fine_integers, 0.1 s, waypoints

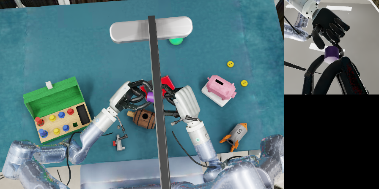R 326 -51 266, 29 94 -17, 64 -6 77, 52, tips -12 88 128, -24 131 146, -25 78 85, -39 80 71, -56 81 63. L 331 -34 262, -29 -70 66, 95 -27 13, 31, tips 31 92 121, 54 122 141, 40 78 77, 54 79 64, 69 81 54. Camera -60 29 1331, 35 -3 -94, -9 -100 0
32607,-5115,26561,-10484,-19764,-18460,5216,-1231,8771,12761,-2412,13074,14636,-2451,7798,8467,-3898,7993,7073,-5633,8071,6295,33061,-3434,26247,8518,4683,-16642,3099,3147,9218,12143,5405,12150,14056,3996,7804,7694,5392,7892,6435,6914,8127,5372

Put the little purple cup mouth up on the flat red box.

32711,-4771,26440,-10479,-19807,-18395,5013,-1233,8764,12769,-2412,13080,14636,-2449,7800,8463,-3898,7993,7073,-5633,8071,6295,33045,-3471,26247,8513,4678,-16642,0,3159,9202,12166,5404,12135,14053,3989,7808,7685,5392,7892,6435,6913,8127,5369
